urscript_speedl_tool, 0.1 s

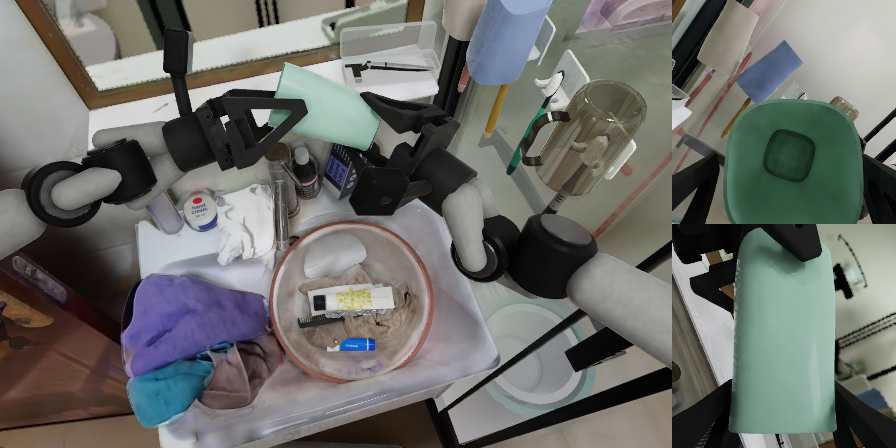R 23 404 349, -72 -1 70, 35 -87 34, 56. L -51 385 358, 94 -14 31, 14 -65 -74, 88. Camera 954, -1 88 48, 100 1 0

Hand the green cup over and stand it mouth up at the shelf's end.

speedl(in_tool([0.000, 0.000, 0.000, 0.00, 0.00, 0.00]), a=5) # right
rq_move(212) # right
speedl(in_tool([0.000, 0.001, 0.003, -0.03, 0.06, 0.00]), a=5) # left
rq_move(120) # left
